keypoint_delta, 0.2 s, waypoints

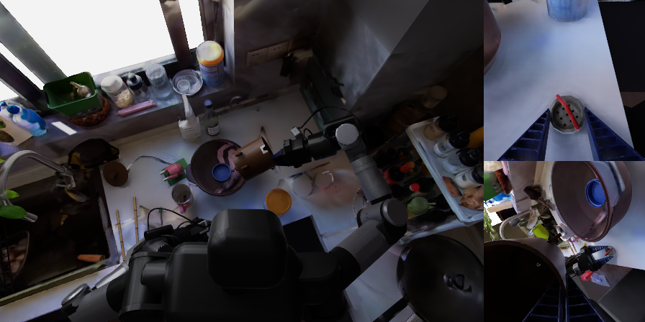R 107 992 354, -87 49 -6, 48 82 -31, 5. L -80 1248 157, 75 57 33, 40 0 -92, 44. Camera 1263, 1 94 34, 100 -2 0

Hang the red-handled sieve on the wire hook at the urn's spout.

R499497499504507496499499501 L500500500488500527512500473
